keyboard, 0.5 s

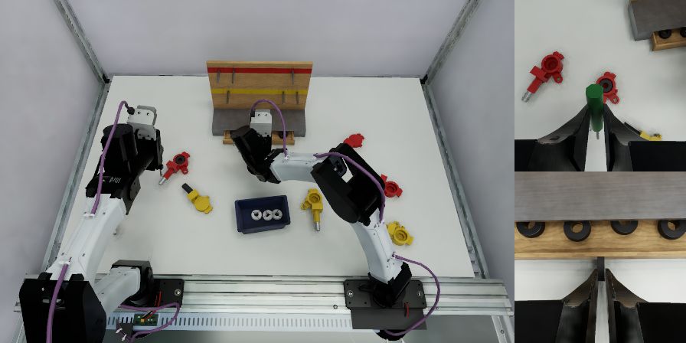R 5 911 612, 2 50 86, 100 0 -2, 7. L -259 763 506, 14 47 87, 99 1 -16, 15. Camera 938, 0 87 50, 100 0 0

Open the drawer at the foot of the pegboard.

R> s15 x7 L> x15
